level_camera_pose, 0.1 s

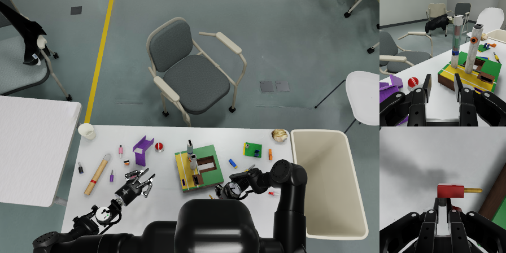R 146 1299 188, -20 97 -13, -63 -2 78, 14. L -182 1171 291, 64 26 72, 75 0 -66, 38. Camera 1372, 0 91 41, 100 0 0
R537825297480597487437498578014 L454793323564526572575500434038

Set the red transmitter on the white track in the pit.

R532827293479597489449499586000
